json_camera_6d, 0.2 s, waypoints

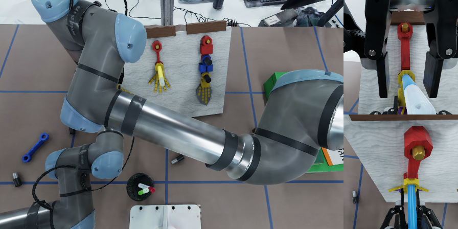R -205 -87 611, -2 37 93, 99 -13 7, 40. L -206 -89 688, -14 -73 67, 99 -13 6, 30. Camera 797, 2 -35 -94
{"right": {"position": [-0.205, -0.087, 0.611], "rotation": [-0.143, -0.921, 0.362, 0.990, -0.127, 0.067], "gripper": 0.040}, "left": {"position": [-0.206, -0.089, 0.688], "rotation": [-0.040, -0.668, -0.743, 0.990, -0.130, 0.063], "gripper": 0.030}}

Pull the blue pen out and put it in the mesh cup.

{"right": {"position": [-0.202, -0.086, 0.619], "rotation": [-0.135, -0.919, 0.369, 0.991, -0.122, 0.059], "gripper": 0.000}, "left": {"position": [-0.207, -0.089, 0.688], "rotation": [-0.040, -0.667, -0.744, 0.990, -0.130, 0.063], "gripper": 0.014}}
